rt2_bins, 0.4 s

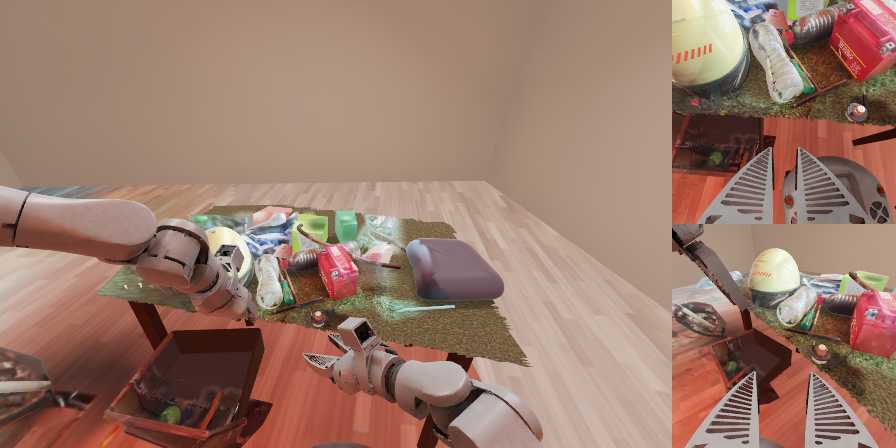R 290 55 85, 62 56 -55, 67 -74 0, 66. L 349 240 123, 42 -4 -91, -10 -99 0, 29. Base. Camera -113 25 660, 86 -1 -51, -1 -100 0

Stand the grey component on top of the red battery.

0 128 128 128 128 128 128 114 128 128 128 128 128 128 192 144 126 128
